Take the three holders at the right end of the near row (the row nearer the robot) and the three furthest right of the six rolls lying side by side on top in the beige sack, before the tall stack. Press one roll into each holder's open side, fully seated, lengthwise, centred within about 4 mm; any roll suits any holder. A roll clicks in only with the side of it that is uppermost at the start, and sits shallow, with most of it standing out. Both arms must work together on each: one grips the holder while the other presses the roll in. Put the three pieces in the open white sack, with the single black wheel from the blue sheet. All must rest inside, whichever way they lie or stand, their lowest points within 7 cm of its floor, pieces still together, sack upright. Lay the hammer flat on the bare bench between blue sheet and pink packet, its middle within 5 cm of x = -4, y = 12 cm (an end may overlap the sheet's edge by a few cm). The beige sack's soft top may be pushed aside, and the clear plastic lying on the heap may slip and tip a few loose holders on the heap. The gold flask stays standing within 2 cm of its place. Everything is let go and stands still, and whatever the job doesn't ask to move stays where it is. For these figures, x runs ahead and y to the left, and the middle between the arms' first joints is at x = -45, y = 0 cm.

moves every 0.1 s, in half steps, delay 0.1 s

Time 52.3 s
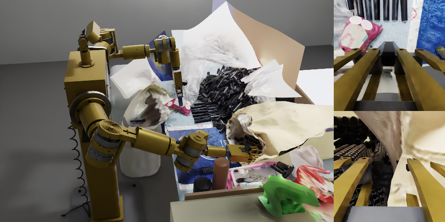C535 R631797576597521511512500401019e516744510 L523782667515599502512500401000e495711727

L547518465503500488500
L525510481503500494500
L513504490
L502502496
hold
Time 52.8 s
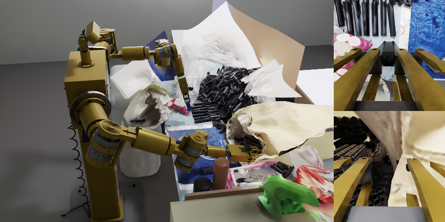C535 R630797576597521511512500401019e516744509 L533784660524597503513500401000e495712719

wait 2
R490492499 L510504501
R478484495 L520510500500498500500
R457476493494498503490 L544520501500492500500
R436470492489496507490 L562530502500488500500
R421458490471490506490 L572538503500486500500
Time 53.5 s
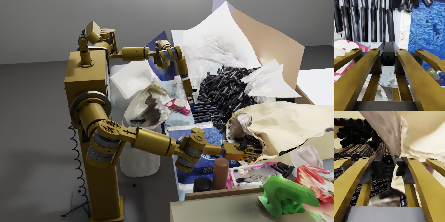C535 R622795576597523512512498401019e518740506 L540787660524597504516500401000e495713717

R411454489453484506490 L576542503500486500500
R416454496433476506490 L558544503500490500500
R424458499417470504490 L538544503
R425454501409468503490 L518534502
R423452507405466502490 L506522503
